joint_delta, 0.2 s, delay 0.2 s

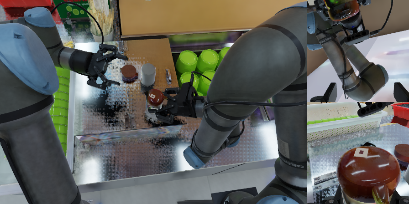R joints -61 -134 -145 65 122 -19, 418 -68 149, 38 81 -44, 91 -42 0, 63. L joints -82 -133 -83 -164 39 35, 465 32 309, -45 -87 20, 87 -37 32, 81. Camera 91 22 855, 42 -12 -90, -13 -99 7

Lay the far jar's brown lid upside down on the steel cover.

R524711500302480515460 L487474480464476379501
